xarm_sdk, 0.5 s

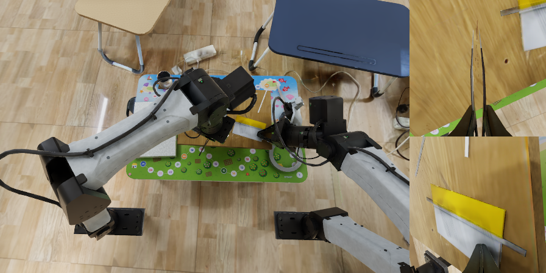R 259 -153 118, 28 69 -67, -13 -66 -74, 0. L 249 -5 164, 10 -8 -99, -47 -88 2, 9. Camera 53 6 715, 31 2 -95, 2 -100 -1
right.set_servo_cartesian([258.8, -153.0, 118.4, -132.1, -5.7, -17.2])
right.set_gripper_position(0)
left.set_servo_cartesian([249.3, -4.6, 163.7, 178.9, -7.3, -28.0])
left.set_gripper_position(81)

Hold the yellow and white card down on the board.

right.set_servo_cartesian([258.8, -153.0, 118.3, -132.1, -5.8, -17.2])
left.set_servo_cartesian([249.1, -51.8, 155.0, 179.9, -9.4, -28.1])
left.set_gripper_position(68)
